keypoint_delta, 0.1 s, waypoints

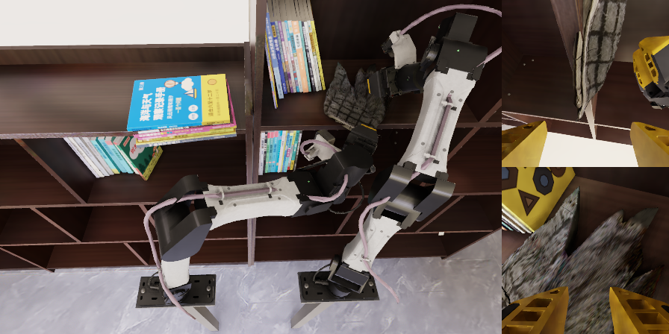R 321 477 580, -28 68 68, 93 2 36, 31. L 264 540 435, 55 17 82, 7 -99 15, 63. Camera 549, 0 83 56, 100 0 0

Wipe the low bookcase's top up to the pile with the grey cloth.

R500500500504500503496500499 L499499500501498501499507499
